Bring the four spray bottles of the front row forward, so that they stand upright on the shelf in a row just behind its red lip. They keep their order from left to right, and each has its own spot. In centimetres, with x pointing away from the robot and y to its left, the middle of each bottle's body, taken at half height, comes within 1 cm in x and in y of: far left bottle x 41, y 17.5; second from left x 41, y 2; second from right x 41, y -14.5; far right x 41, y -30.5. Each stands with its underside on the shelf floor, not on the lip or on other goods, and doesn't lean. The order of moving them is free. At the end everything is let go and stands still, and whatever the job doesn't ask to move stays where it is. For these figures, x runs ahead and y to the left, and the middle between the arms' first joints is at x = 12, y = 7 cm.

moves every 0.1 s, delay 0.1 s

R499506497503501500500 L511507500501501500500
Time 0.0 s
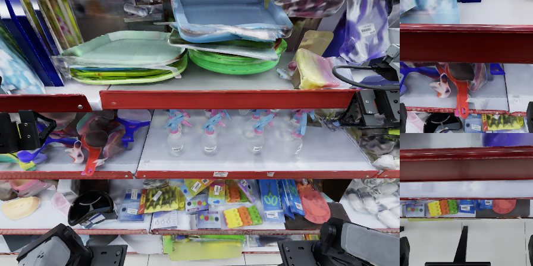C546 R588565319496588547600503502098 L411563316494555584600501506098

R498513494506502499500 L523515501502502500500
R497517493508503499500 L532520500503501499500
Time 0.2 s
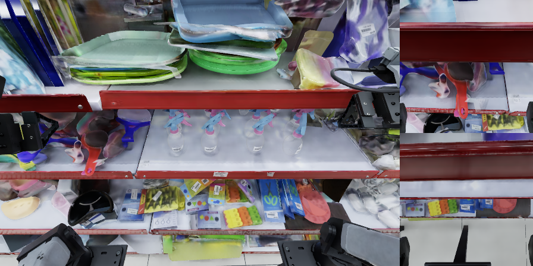C546 R588567319496588547600503502098 L413565317496554584600502503098

R496516491510504499500 L530522499502497497500
R496518493510505499500 L523523499501492496500
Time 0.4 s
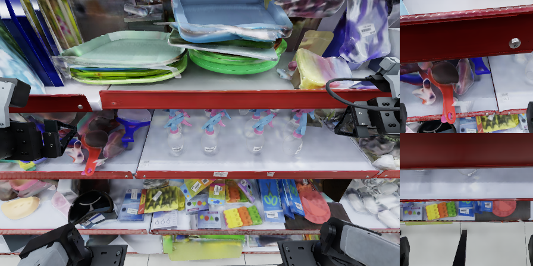C546 R588570317498586551600502502098 L422568317504552585600504493098

R497512496507504500500 L504516500501486497500
R497512497507505500500 L500513503503483498500
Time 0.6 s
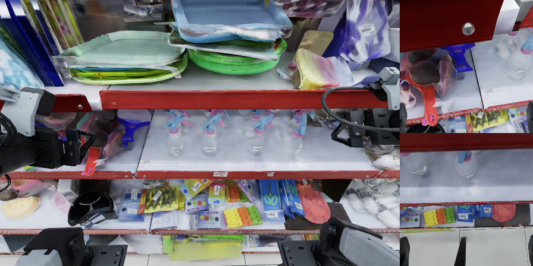C546 R587573316499583556600501500098 L430572317511553584599502486098

R498515500508505500500 L506513506505485498500
R496520497508506499500 L517516506506489498500
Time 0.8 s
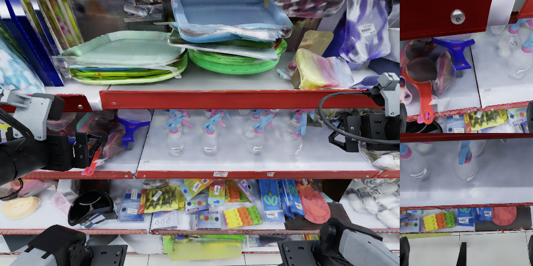C546 R587575316500580560600501499098 L433575317509553584599502488098

R498512497506505500500 L503508506506486498500
R499512499506506500500 L504508508506486498500
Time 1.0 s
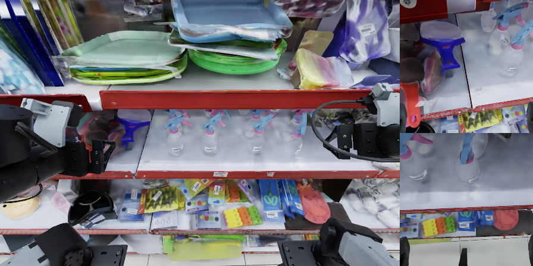C546 R585579315501578563600500498098 L439579317511552585599502486098

R500514503508506499500 L514511510506489498500
R498519501509507499500 L526518509505494498500
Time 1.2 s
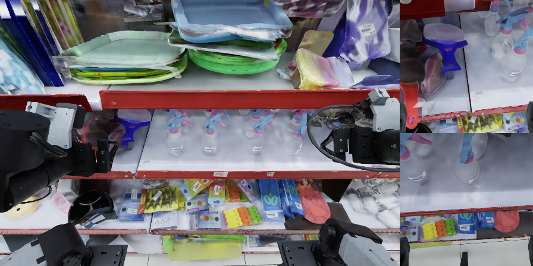C546 R585581316502576565600500497098 L440580318508549587600501490098

R501511500507507500500 L515512507504493499500
R502511501507508500500 L515511507504494499500
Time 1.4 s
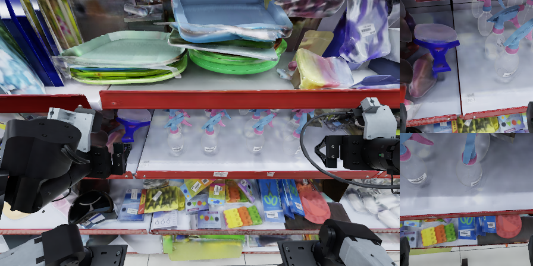C546 R583585316503573568600500497098 L446583319508549587599502490098

R501513505509508499500 L522511508506496498500
R499518505510508499500 L530519508505498499500
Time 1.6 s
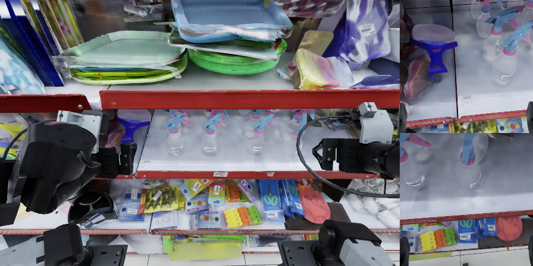C546 R583587316504570571600499495098 L449584320508546588600500491098

R504511503507509500500 L518515505503497501500
R507510504507510500500 L518514505503498500500
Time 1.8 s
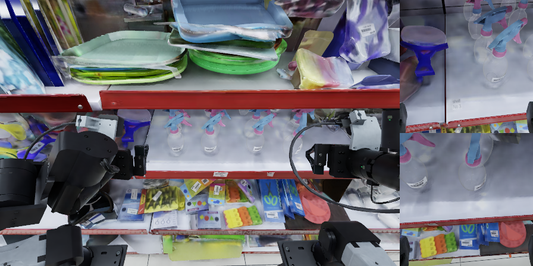C546 R581591317504567574600499495098 L455588322508545589600501490098

R505511507509509499500 L525513507505499498500
R502516508510508499500 L532519507504500500500
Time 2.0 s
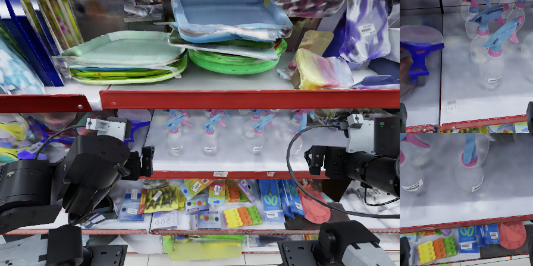C546 R581593318507565576600499492098 L459589323509543590600499490098

R504509505508508499500 L519517504502499503500
R506508506509510499500 L519515505503499502500
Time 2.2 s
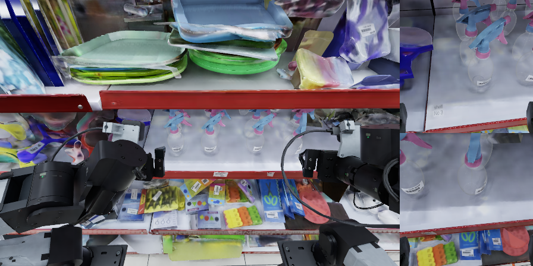C546 R580597319507562578600498492098 L465593324510543590599500489098

R506508510511510499500 L524513507504500499500
R505514511511510499500 L531518508504501500500
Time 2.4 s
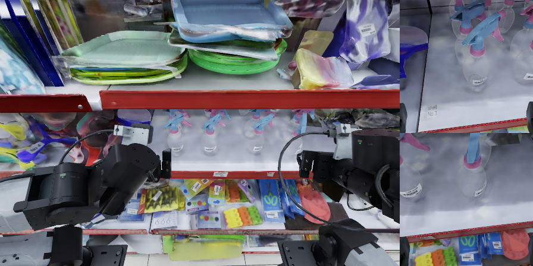C546 R580599321509559581599498490098 L469594325511541591599499489098

R507508507508509499500 L519517504502501503500
R507507508508508499500 L519517504503501504500
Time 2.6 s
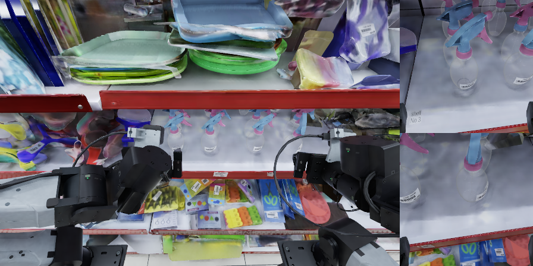C546 R579602323512555583599498487098 L475598327512540591599498488098

R506506512510508500500 L525514507504502502500
R505512513510507499500 L531521509504503504500
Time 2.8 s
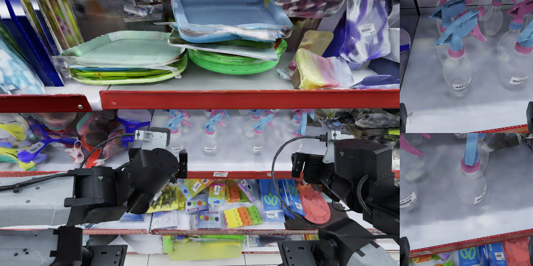C546 R580603324514551585599498484098 L479600328513538591599497487098

R505509508507506499500 L519516505503502505500
R506508509507506499500 L520516505503502505500
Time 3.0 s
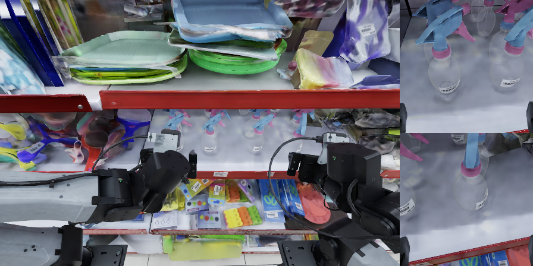C546 R580606327516547587598499482098 L484603330514537592599497486098

R505507513509506499500 L526514509504502503500
R505513515509506498500 L532520511504503504500
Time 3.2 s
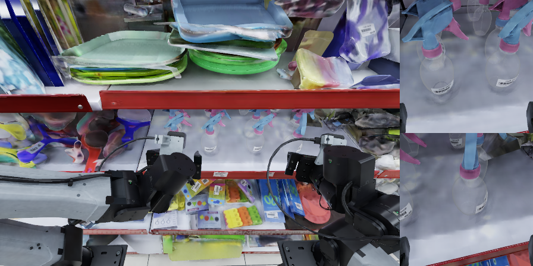C546 R580607329517543589598501480098 L487606332515536592599498485098

R505513509504505497500 L523511508503503504500
R506512509500504497500 L525505511502502502500
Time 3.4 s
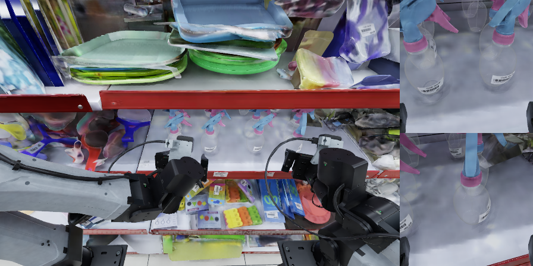C546 R580609332519538591598502478098 L491611333516535592599500483098

R506508512501503498500 L529503515
R506509513500502498500 L531506517
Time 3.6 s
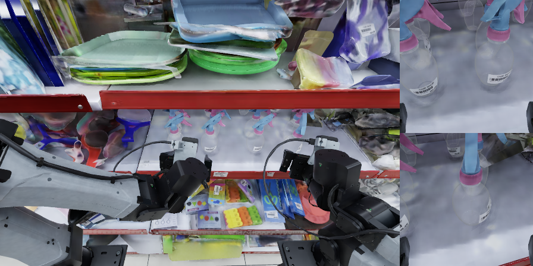C546 R580610334521536591597502477098 L494612335516535592598501482098

R505512510498501497500 L526508514
R502508507 L518503512
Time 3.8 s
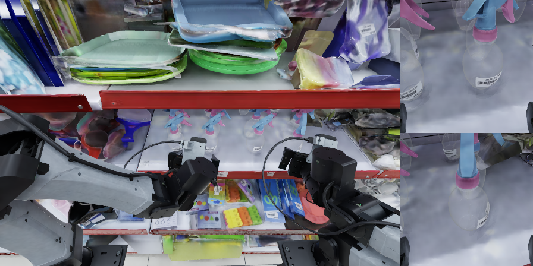C546 R581612336523536591597502475098 L499615336517535592598502481098

R501506506 L514500513
R501503506 L512499514
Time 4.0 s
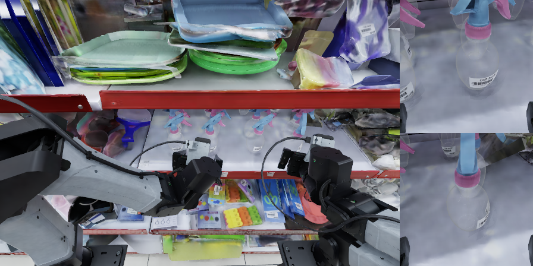C546 R581613337524536590597500475098 L501616338517535592598502481098

R501503506 L511500514
R501503506 L510500512
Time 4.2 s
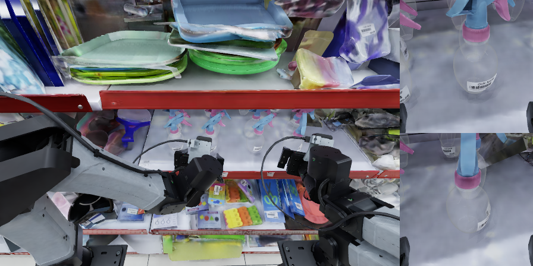C546 R582613338524536590597500475098 L502617339517535592598502482098

R501503505 L510499512
R501503505 L510498512
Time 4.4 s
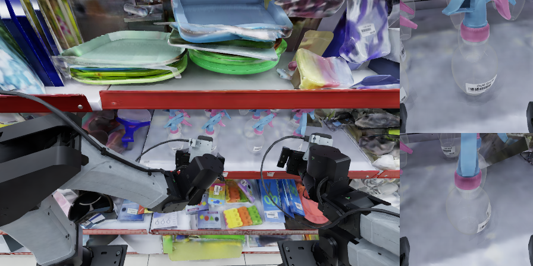C546 R582614339524537590597500475098 L503618341517535592598502481098

R501502505 L510499512
R501502504 L509499510
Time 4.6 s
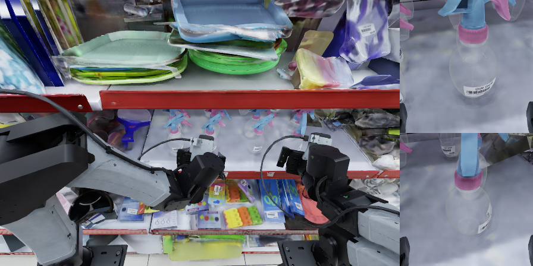C546 R582614339524537590597500475098 L504618342517535592598502481098

R501501503 L507498508
R500499501 L506496506
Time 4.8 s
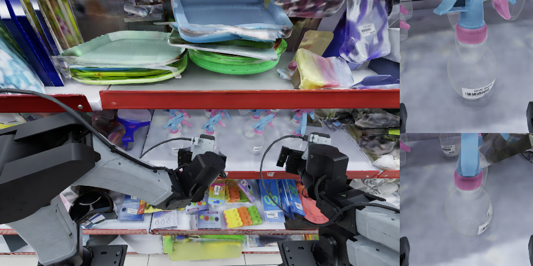C546 R582615340524537590597500475098 L504619343517535592598502481098

R500499501 L506495506
L506495506
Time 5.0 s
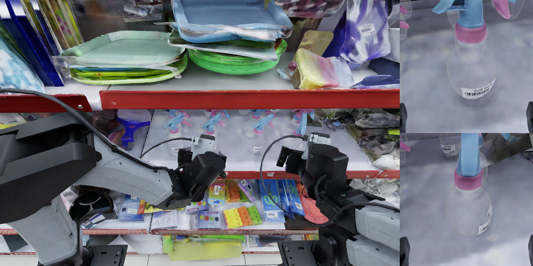C546 R582615340524537590597500475098 L505619343517535592598502481098

L505495506
L505496506
